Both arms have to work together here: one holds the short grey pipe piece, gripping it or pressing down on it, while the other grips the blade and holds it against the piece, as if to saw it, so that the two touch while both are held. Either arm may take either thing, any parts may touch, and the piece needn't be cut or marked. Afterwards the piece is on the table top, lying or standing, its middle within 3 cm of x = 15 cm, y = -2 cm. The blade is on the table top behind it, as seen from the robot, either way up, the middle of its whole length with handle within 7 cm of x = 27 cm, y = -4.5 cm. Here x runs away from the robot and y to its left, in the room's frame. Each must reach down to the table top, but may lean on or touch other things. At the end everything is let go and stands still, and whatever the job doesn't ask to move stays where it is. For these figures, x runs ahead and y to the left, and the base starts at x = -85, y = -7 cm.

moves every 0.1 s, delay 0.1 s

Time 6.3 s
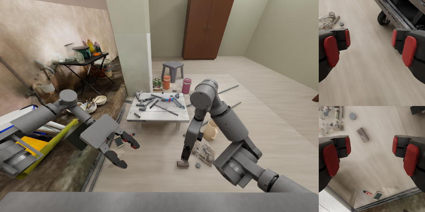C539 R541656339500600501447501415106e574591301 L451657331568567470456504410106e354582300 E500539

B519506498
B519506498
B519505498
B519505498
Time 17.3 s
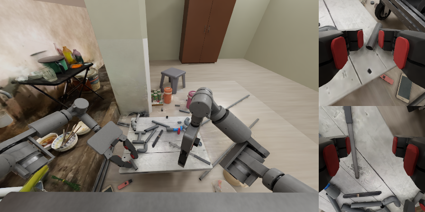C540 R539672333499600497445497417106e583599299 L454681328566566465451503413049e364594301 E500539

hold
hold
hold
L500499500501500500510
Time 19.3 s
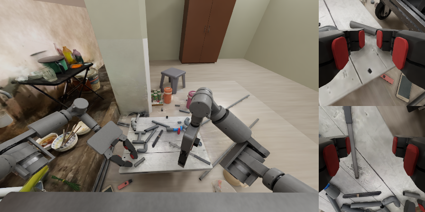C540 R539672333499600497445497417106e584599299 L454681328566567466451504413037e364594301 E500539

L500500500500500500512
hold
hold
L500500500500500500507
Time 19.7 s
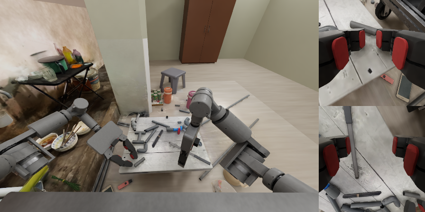C540 R539672333499600497445497417106e584599299 L454681328566567466451504413038e364594301 E500539

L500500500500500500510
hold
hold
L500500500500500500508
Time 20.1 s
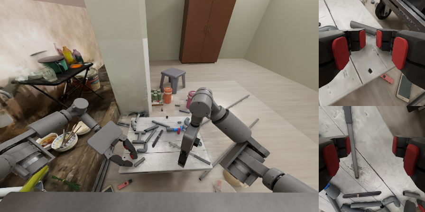C540 R539672333499600497445497417106e584599299 L454681328566567466451504413038e364594301 E500539

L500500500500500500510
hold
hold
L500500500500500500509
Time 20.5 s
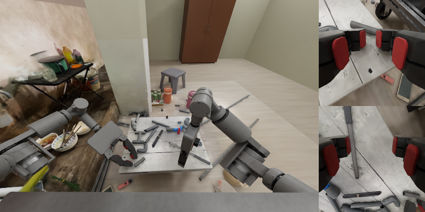C540 R539672333499600497445497417106e584599299 L454681328566567466451504413039e364594301 E500539

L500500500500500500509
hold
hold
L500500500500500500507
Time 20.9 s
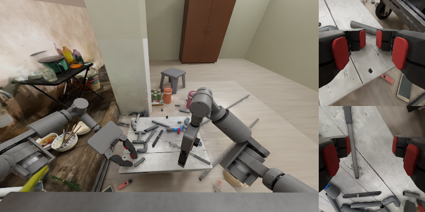C540 R539672333499600497445497417106e584599299 L454681328566567466451504413042e364594301 E500539

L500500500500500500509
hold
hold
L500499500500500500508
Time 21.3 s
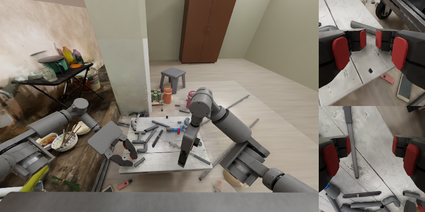C540 R539672333499600497445497417106e584599299 L454681328566567466451504413040e364594301 E500539

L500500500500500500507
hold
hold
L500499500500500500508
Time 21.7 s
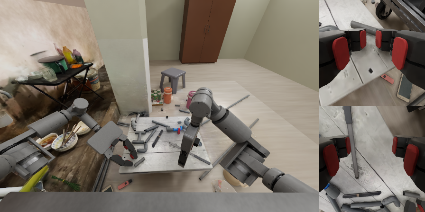C540 R539672333499600497445497417106e584599299 L454681328566567466451504413047e364594301 E500539

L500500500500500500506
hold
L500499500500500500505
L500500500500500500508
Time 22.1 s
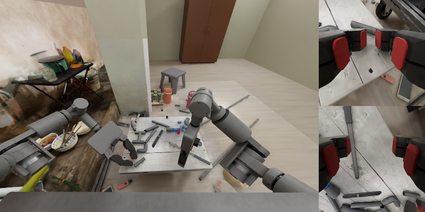C540 R539672333499600497445497417106e584599299 L454681328566567466452504413041e364594301 E500539

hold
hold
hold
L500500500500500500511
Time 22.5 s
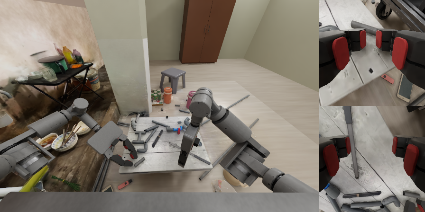C540 R539672333499600497445497417106e584599299 L454681328566567466452504413041e364594301 E500539

L500500500500500500506
hold
hold
L500499500500500500507
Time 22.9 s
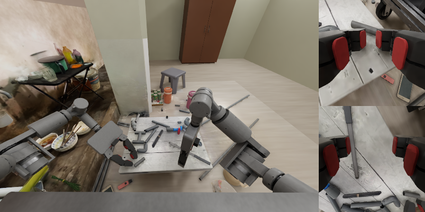C540 R539672333499600497445497417106e584599299 L454681328566567466452504413040e364594301 E500539

L500499500500500500508
hold
hold
L500500500500500500509
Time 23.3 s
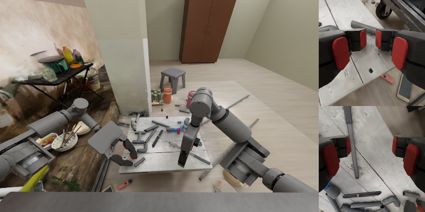C540 R539672333499600497445497417106e584599299 L454681328566567466452504413051e364594301 E500539

hold
hold
hold
L500500500500500500511
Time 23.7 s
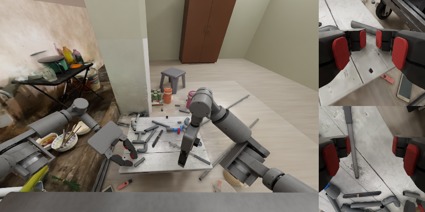C540 R539672333499600497445497417106e584599299 L454681328566567466452504413042e364594301 E500539

hold
hold
L500500500500500500506
L500500500500500500512
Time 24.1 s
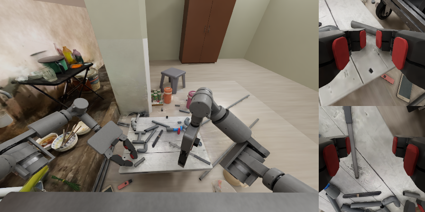C540 R539672333499600497445497417106e584599299 L454681328566567466452504413043e364594301 E500539

hold
hold
L500500500500500500507
L500500500500500500511
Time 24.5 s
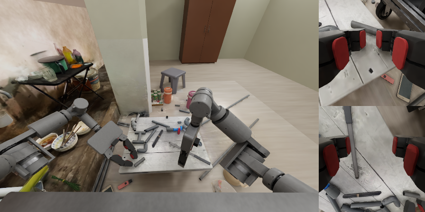C540 R539672333499600497445497417106e584599299 L454681328566567466452504413044e364594301 E500539

hold
hold
L500500500500500500508
L500500500500500500510
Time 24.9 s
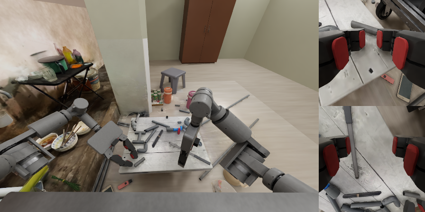C540 R539672333499600497445497417106e584599299 L454681328566567466452504413045e364594301 E500539

hold
hold
L500500500500500500508
L500499500500500500509
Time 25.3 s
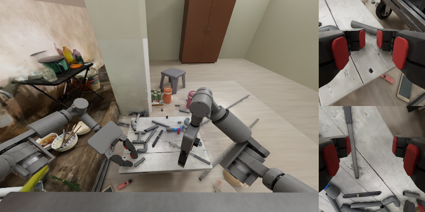C540 R539672333499600497445497417106e584599299 L454681328566567466452504413045e364594301 E500539

hold
hold
L500500500500500500507
L500500500500500500511
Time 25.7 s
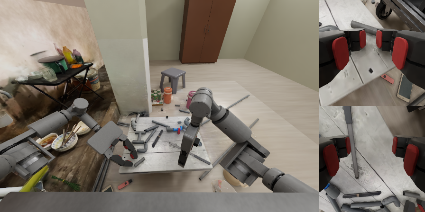C540 R539672333499600497445497417106e584599299 L454681328566567466452504413044e364594301 E500539

hold
hold
L500500500500500500509
L500500500500500500509
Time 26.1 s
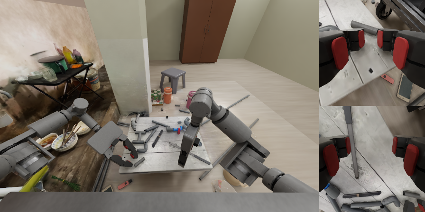C540 R539672333499600497445497417106e584599299 L454681328566567466452504413047e364594301 E500539

hold
hold
L500500500500500500509
L500500500500500500510
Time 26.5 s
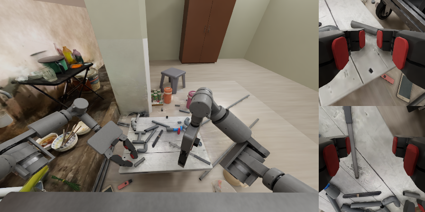C540 R539672333499600497445497417106e584599299 L454681328566567466452504413045e364594301 E500539

hold
hold
L500500500500500500508
L500500500500500500509
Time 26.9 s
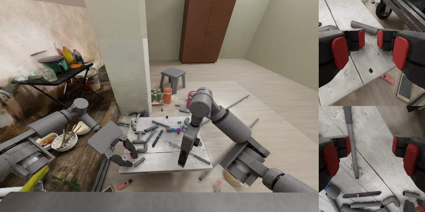C540 R539672333499600497445497417106e584599299 L454681328566567466452504413046e364594301 E500539

hold
hold
L500500500500500500508
L500500500500500500510
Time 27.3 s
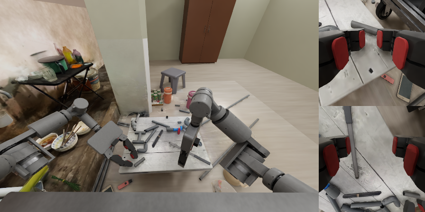C540 R539672333499600497445497417106e584599300 L454681328566567466452504413051e363594301 E500539

hold
R500493500e500492500 L500493500e501492501
R500486500e499485500 L500486500500500500506e501485501
R500483500e499481498 L500483500500500500510e504482500
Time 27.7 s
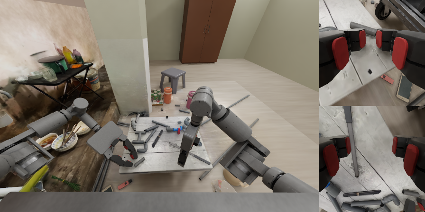C540 R538670333498600497445497417106e584597300 L454680327566567466451504413044e363593301 E500539

R500482500e499480499 L500482499e504481500
R500482500e500481500 L500482501e503481501
R500484499e500481498 L500483500500500500506e505481500
R501482500e499480498 L500482500500500500512e504480500
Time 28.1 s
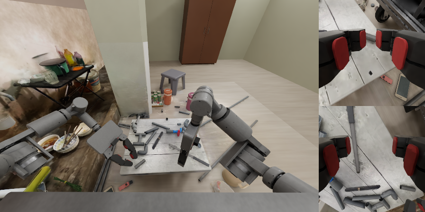C539 R539668335498600497445497416106e584595302 L454677329566567466452504412043e364591301 E500539

R500483500e499481499 L500482500e503481501
R500484500e499481498 L500483500e505481500
R500482500e499479498 L500482500e505480500
R500482500e500480499 L500482500500500500512e504481501
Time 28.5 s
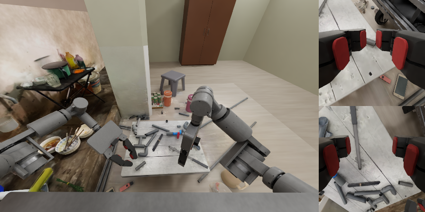C539 R540665333499600498445497417106e586592300 L456675328566567466451504413041e365588300 E500539

R500484499e500480497 L500483501e506481500
R500482500e499479497 L500482500e506479500
R500482500e499480498 L500483500e504480500
R500482500e499481499 L500483500500500500511e502481501
